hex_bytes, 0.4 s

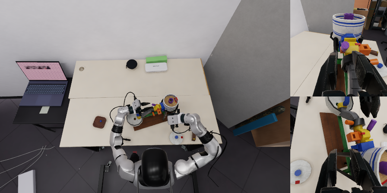R 131 859 274, -64 71 27, -9 -43 90, 23. L 14 875 359, 95 12 30, 30 -3 -95, 25. Camera 1116, -1 90 44, 100 1 0

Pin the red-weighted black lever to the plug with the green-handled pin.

6576547EE92B68F4EFB9E7E88CE6767BD6B487773C
